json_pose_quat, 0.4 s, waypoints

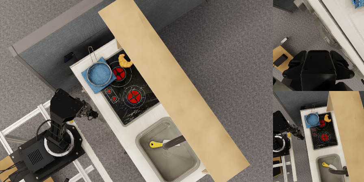R 136 53 -67, 1 -3 -100, 80 -61 3, 56. Camera 206 -221 1662, 9 15 -99, 85 -53 0
{"arm": {"position": [0.136, 0.053, -0.067], "rotation": [0.016, 0.896, 0.444, -0.001], "gripper": 0.056}}

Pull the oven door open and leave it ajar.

{"arm": {"position": [0.129, 0.052, -0.075], "rotation": [0.018, 0.898, 0.439, -0.002]}}
